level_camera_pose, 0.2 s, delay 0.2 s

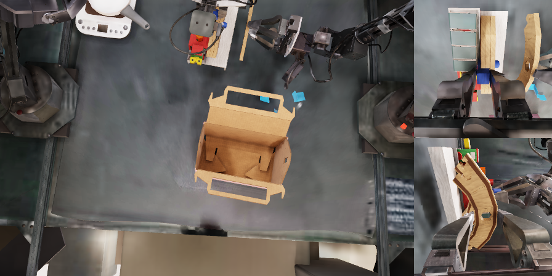R 116 802 434, -98 1 20, -2 -100 -4, 34. L 25 771 454, 2 100 1, 98 -2 -20, 17. Camera 928, 1 98 20, 100 -1 0
R529700358402501520498400496034 L506693364502600501598498480017

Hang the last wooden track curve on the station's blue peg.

R522702361402500521499400497000 L506693364502600501598498480000
